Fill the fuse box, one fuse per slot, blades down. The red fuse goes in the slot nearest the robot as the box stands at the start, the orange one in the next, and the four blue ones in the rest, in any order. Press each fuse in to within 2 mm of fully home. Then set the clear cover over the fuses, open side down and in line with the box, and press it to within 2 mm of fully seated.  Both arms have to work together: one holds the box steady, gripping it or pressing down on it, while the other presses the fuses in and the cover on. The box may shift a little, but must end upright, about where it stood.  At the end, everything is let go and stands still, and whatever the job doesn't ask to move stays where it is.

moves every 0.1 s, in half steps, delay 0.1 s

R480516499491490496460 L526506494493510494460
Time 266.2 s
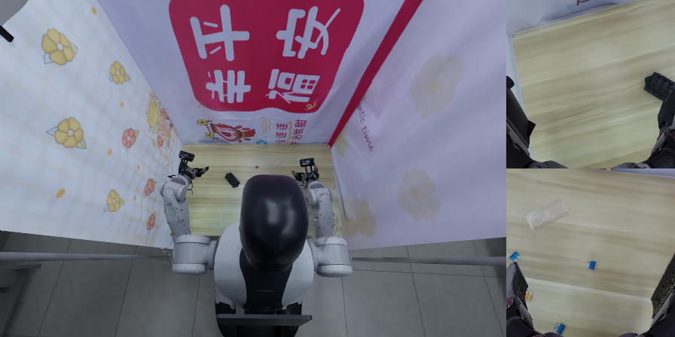C568 R566783363487559580599500516121e584776242 L420774366520557579596502474120e421769246

R462530496481482493460 L554512489484518490460
R435546496474468487460 L585518482473526483460
R420556498469460484460 L606520479467532477460
R412564498467456483460 L615522479463530474460e452478550
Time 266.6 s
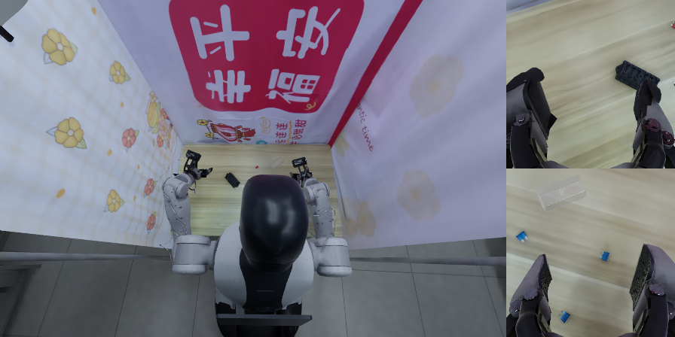C568 R552794361476575561592497539058e586775253 L440778362545567559588480457057e418768253

R414562499469454482463e516484591 L614522481461526474460e451474554
R414564497471452482479e514478592 L609530476454524476460
R418566498472452481491 L613526477453522474473
R426562500478456482500 L603518483457516475488e491480562
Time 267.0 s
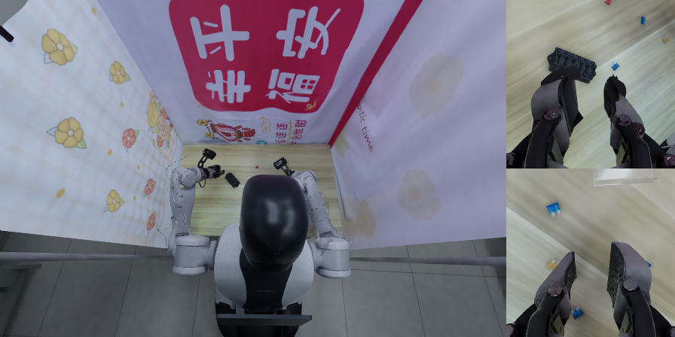C568 R537806360470588537576498565029e587772267 L460783357563570532575453454010e414765262

R430554501481460485500e487474577 L589520483460510480500e484476554
R451540498486472490500e502474558 L557518488472506489500
R475528502494482492500 L539512491481504493500
R491514502497492495500 L521504497491502496500e490490514
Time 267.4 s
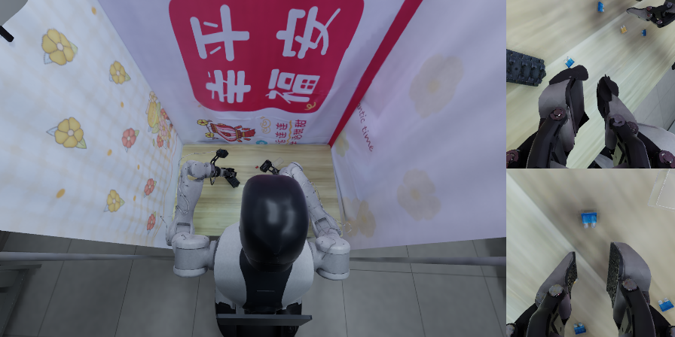C568 R527815359471593522560500580029e584769279 L474786354573567513567436463009e413762271

R496506501 L508500500e486490507
Re507496506 L496502501
Re508496502
hold
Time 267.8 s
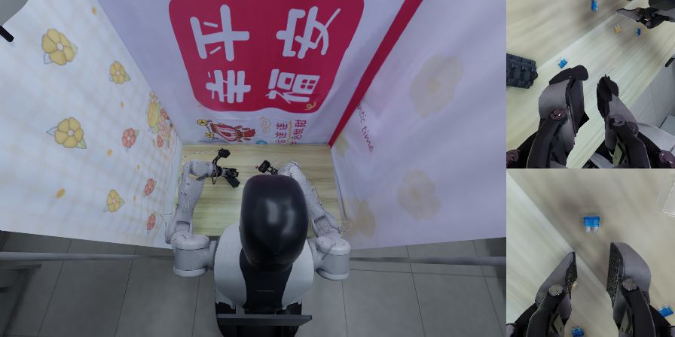C568 R526816359471593521559500580029e584768280 L474786354573567513566435463009e412761272

hold
hold
R500504502
R495508505
R493510504
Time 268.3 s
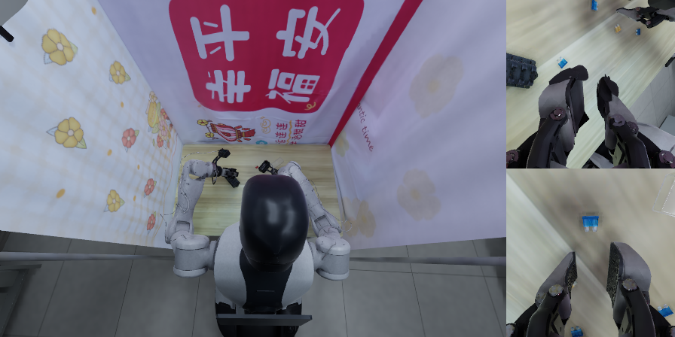C568 R526817360471593521560500580029e585767281 L474786354573567513567435463009e412761272

R489508503e519486515
R491510504e524482519
R499512506
R497512503
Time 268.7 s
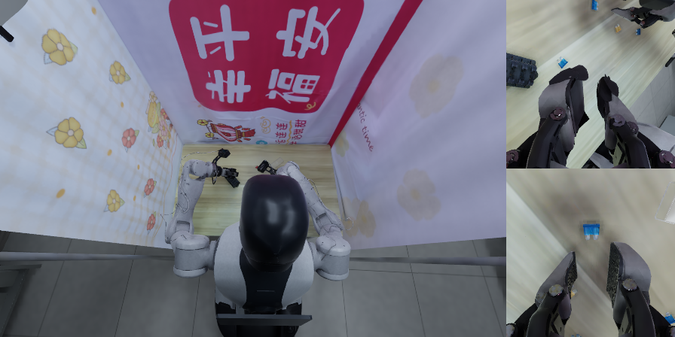C568 R525819361471593521560500580029e586765283 L474786354573567513567435463009e412761272

R495512503
R493512502e510490511
R491512502500498500500e511486513
R497510503
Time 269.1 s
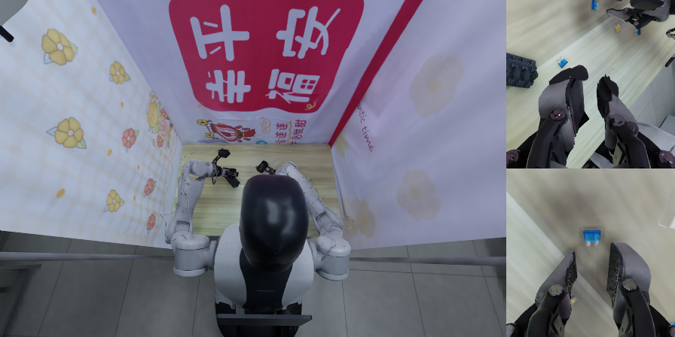C568 R523821361471593521559500581029e587764284 L474786354573567513567435463009e412761272

R497510503
R496512501
R494514500
R494514500e508490510
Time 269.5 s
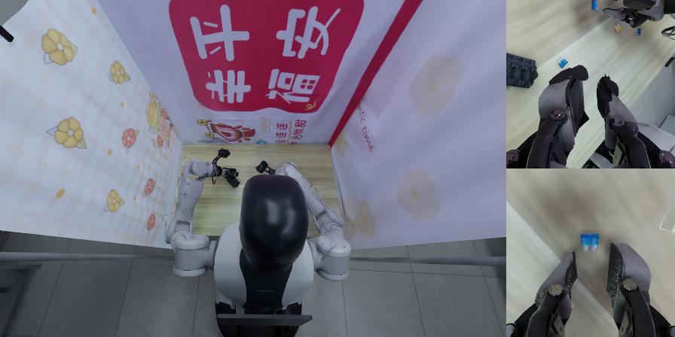C568 R523824362471593521559500580029e587763286 L474786354573567513567435463009e412761272

R496514501e510490511
R501512502
R502514500
R500510500
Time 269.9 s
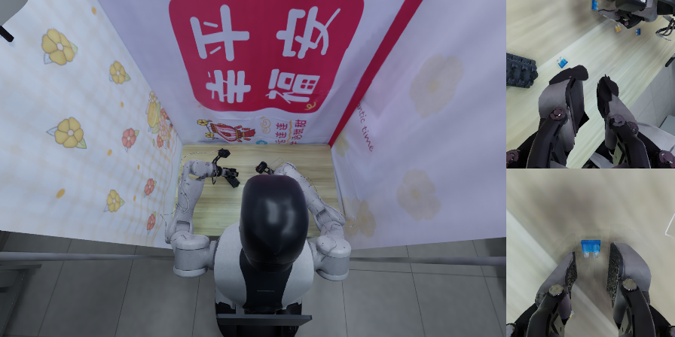C568 R523826362471593521559500580029e587763287 L474786354573567513567435463009e412761272

R498508500
R496506499
R497506497
R497506497e509492506
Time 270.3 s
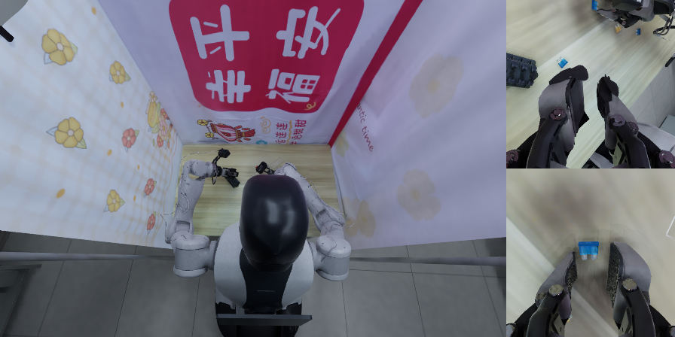C568 R523827363471593521559500580029e587763287 L474786354573567513567435463009e412761272

R497508497e509492506
R502508499
R500500500
hold
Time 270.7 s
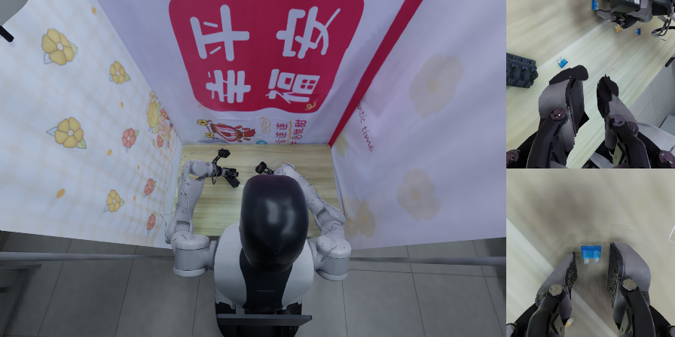C568 R522827363471593522559500581029e588762288 L474786354573567513567435463008e412761272

hold
hold
hold
R498502500500500500494
R498502500502500500494
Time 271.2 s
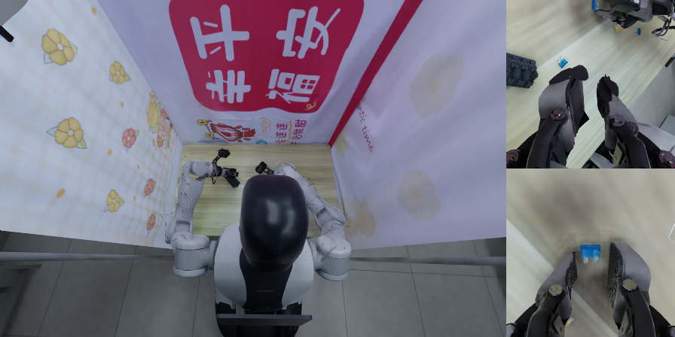C568 R522827363471593521559500581027e588762288 L474786354573567513567435463008e411760272

R498498500502500500488 Le470482503
R500496500500500500488 Le462474505
R498474500503498503489 L498506500500504502500
R490452498507496506491 L506504500498504500500
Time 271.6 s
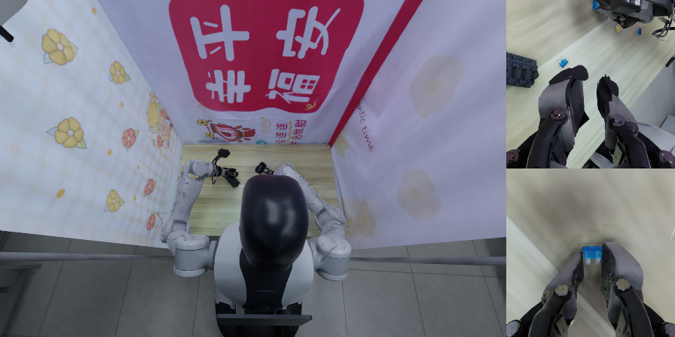C568 R521824362470593522558499581015e590762287 L474786354573568511566435462008e407757274

R465428493519486513495 L510508502496506499500e476474523
R442416485530478522495e536496480 L512510503494510499500e472466530
R427420479536472528495 L505514503494510500500
R425434477538472528504 L509512504494508499500
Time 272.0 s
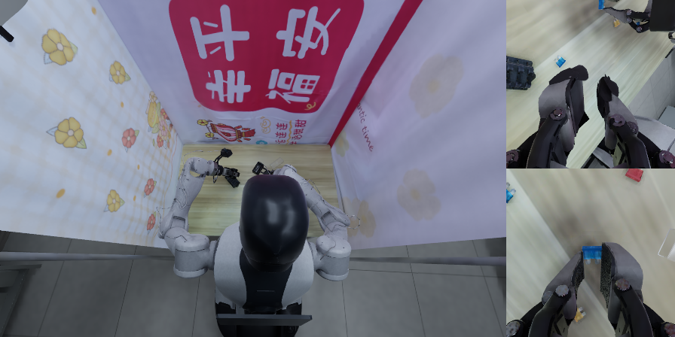C568 R508808360451580535546489588015e594762283 L476789354573568504564434460008e406755278

R422450474538472530500 L514514503494508499500
R421456476535472532500 L516514504496508499500e484468531
R429466480530474528500 L514512503496506499500e475464527
R432472485529478526500 L503516505
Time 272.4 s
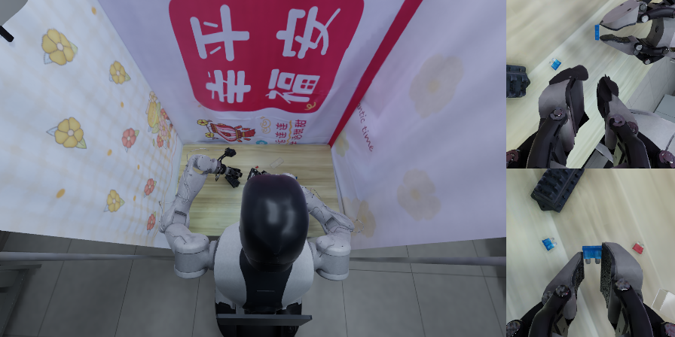C568 R492799356429557541533475591015e596763279 L480791355573568498561433458008e406752282

R448486493519486515500 L503512503
R462494496508492508500 L504506501e481478510
R481494501 L500504502e479476509
R493496502 L491504502
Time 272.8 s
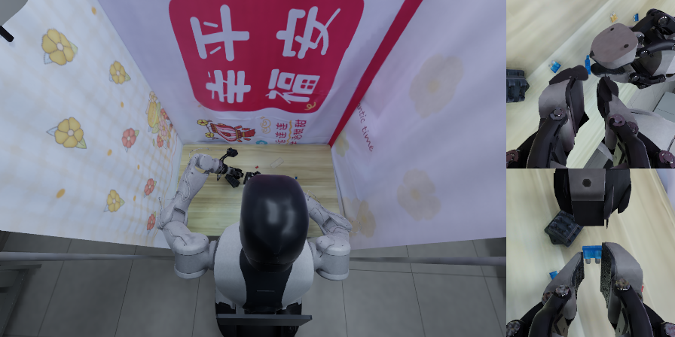C568 R486797356424550541530472591015e595764279 L481792355573568497561433458008e405750284

L496502501
L496502501
L496502501
L496500501
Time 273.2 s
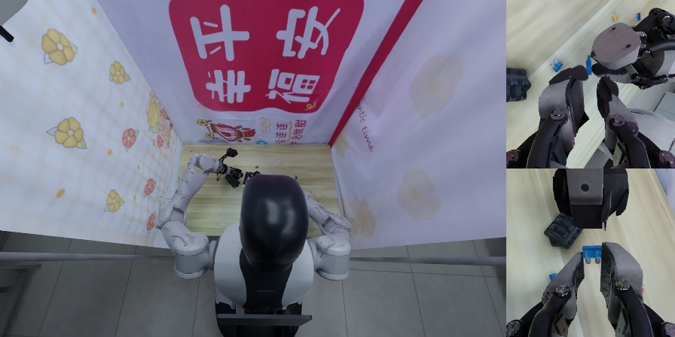C568 R486797356423550541530471591015e595764279 L480792355574568498561432459008e404749284

hold
hold
hold
hold
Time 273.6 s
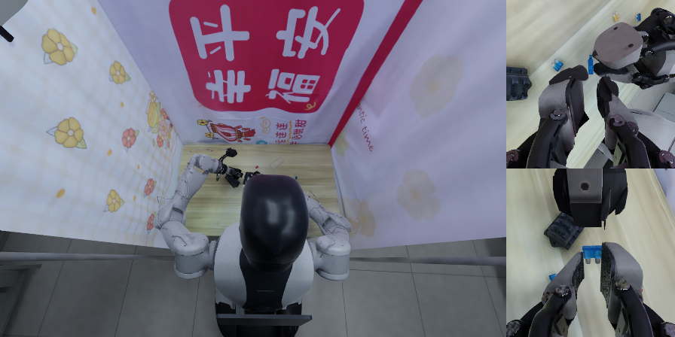C568 R486797356423550541530471591015e595764279 L480792355574568498561432459008e404748284

L504506499
L508510500
L511516499
L513516497500498500500e493492504
L511516497e491488504
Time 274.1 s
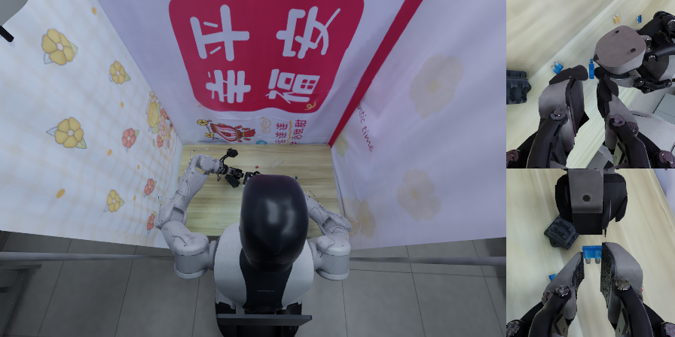C568 R486797356423550541530471591015e595764279 L483795355574567499561432460008e404748284

L507514496
L509510498
L510510501500498500500
L508510500
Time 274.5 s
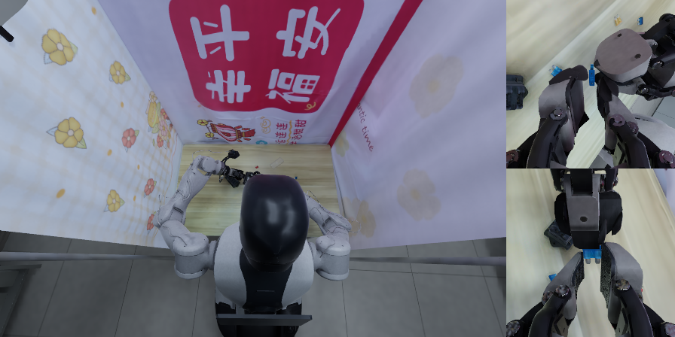C568 R486797356423550541530471591015e595764279 L484796355574568500562432460008e403747285

L507508498
L505506497e497492505
L504504499e496492507
L503502497
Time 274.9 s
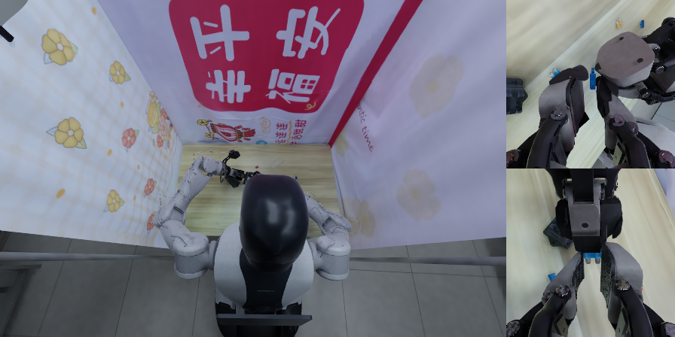C568 R486797356424550541530471591015e595764279 L484797355574568500562432460008e403747285

L503502497
L503502497
L503502497
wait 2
L503500497
L503500495
L503500495
L505502495
L505502495
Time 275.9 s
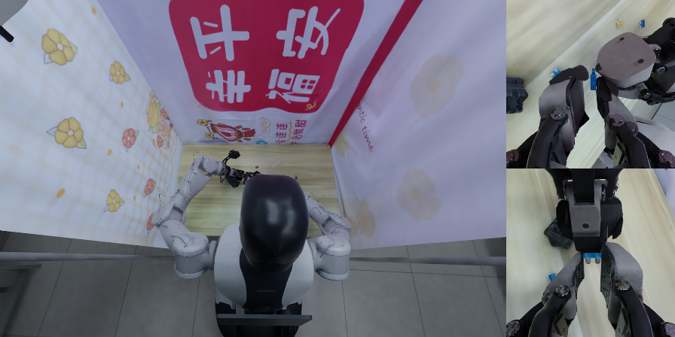C568 R486797356423550541530471591015e595764279 L484797355573568500562433460008e403747285

L505502495
L505502495
L505502495
L505502495
L505502495
L505502495498502500495
L505502495498502500495
L503502497
L503502497
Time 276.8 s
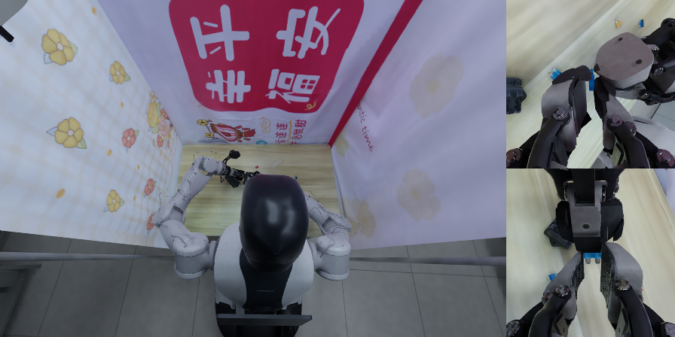C568 R486797356424550541530471591015e595764279 L485797355574568500562432460003e403747285

L503502497
L503502497
L503502497500500500504
L501502496
L501502496
L501502496
L503502497
L503502497
L501502496
L501502496
R502498499500500500514
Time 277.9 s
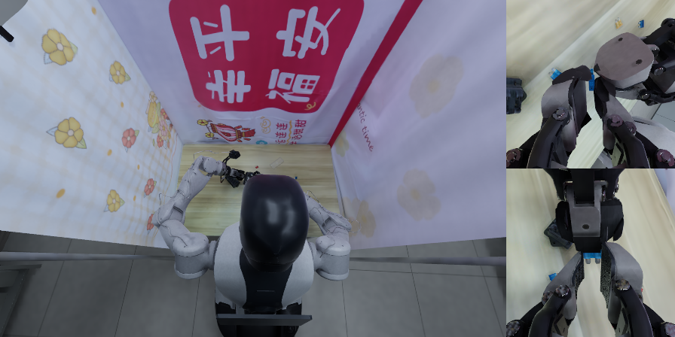C568 R486797356424550541530471591015e595764279 L485797355574568500562432460004e403747285

R505496497500500500508 L500500498
R523490483505496495500 L485498502499510512500
R544490472509492488500 L469494509498516522500
R535512470523478475500 L454494526501524535500
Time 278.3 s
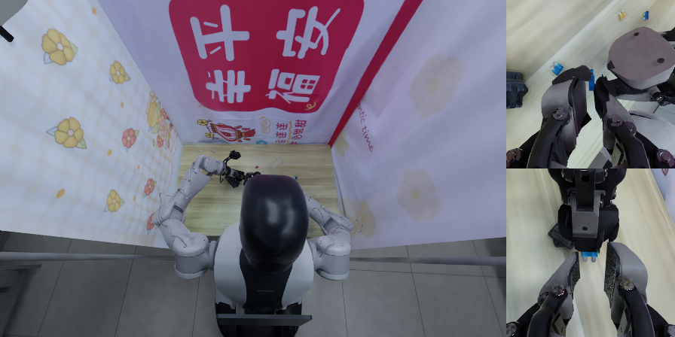C568 R489794352423550539526468591023e597763279 L482797354568573494565437458004e404744289

R512534470534466465500 L447502530503532546500e521440571
R488552474536460462500 L448506536508532550500e525434572
R477558484536460464500 L441510539511532552500
R467566492534460463500 L439520536514530551500
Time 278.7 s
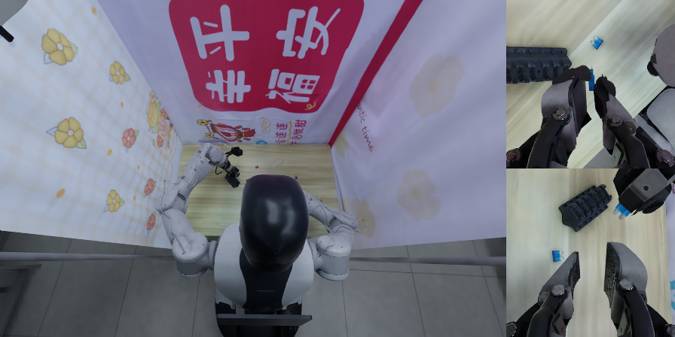C568 R487802347426558533491443581023e599760283 L470800359536592485570462440004e408735300

R462572495534460463500 L441526539518528550500
R459574500531464469500 L444538535522522543500e511466523
R460578504527470474500 L450544535524518535500e502470517
R471564507517482482500 L457540522516510525500
